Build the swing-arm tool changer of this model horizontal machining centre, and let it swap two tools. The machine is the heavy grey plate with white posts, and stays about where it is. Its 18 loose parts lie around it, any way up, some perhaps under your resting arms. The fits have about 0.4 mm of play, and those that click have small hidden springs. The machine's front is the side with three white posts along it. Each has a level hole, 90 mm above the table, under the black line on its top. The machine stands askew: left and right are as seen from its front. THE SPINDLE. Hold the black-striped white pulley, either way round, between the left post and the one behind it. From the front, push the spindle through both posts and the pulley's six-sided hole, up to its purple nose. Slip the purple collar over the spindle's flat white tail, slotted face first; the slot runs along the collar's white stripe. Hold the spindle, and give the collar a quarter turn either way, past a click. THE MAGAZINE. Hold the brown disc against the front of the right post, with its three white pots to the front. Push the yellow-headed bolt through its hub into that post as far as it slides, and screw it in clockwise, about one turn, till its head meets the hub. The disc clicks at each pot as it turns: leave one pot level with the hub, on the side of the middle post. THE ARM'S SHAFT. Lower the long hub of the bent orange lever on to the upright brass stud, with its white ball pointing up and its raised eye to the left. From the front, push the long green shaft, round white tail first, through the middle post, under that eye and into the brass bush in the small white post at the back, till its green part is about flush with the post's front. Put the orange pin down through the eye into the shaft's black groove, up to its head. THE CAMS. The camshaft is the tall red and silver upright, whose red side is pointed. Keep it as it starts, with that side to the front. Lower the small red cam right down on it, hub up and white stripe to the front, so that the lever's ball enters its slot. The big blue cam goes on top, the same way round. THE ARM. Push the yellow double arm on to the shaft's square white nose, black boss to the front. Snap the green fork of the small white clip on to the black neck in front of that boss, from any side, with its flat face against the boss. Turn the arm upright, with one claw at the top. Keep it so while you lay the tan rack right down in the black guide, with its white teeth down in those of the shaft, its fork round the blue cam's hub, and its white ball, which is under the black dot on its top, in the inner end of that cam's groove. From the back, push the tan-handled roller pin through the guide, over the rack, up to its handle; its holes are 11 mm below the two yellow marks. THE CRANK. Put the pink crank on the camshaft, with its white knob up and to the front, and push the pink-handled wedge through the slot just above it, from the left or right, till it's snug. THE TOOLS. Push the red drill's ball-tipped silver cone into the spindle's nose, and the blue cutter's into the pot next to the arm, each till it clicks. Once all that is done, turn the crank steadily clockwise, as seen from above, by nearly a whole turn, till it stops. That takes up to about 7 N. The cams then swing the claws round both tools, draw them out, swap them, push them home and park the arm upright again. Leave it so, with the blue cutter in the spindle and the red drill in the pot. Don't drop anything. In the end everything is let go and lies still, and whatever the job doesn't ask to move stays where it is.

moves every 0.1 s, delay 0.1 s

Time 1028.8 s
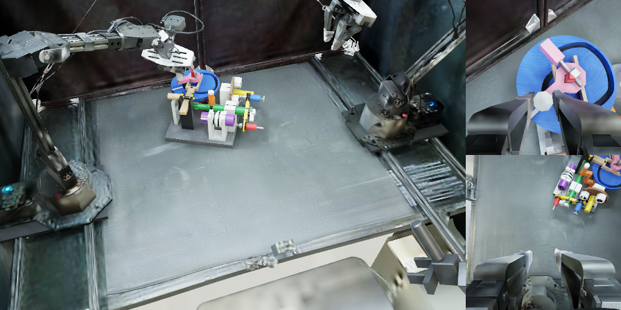C548 R556629458465593489528499404028 L456676502521582554406502533018

L499500511
L500500511
L500500511
L501500512
L501500511
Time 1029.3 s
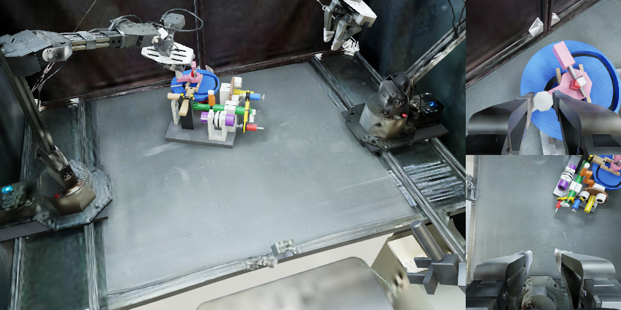C548 R556629458465593489528499404028 L455676505520582554405502533018

L501500511
L502499511
L503499512
L503500511
L502500508
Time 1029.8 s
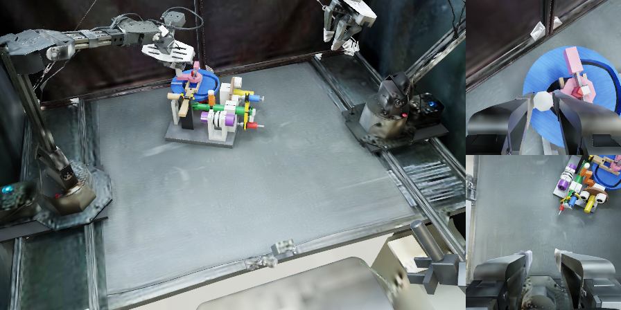C548 R556629458465593489528499404028 L455676507520582554405502532018

L502500506
L502500505
L502500505
L502500505
L502500505
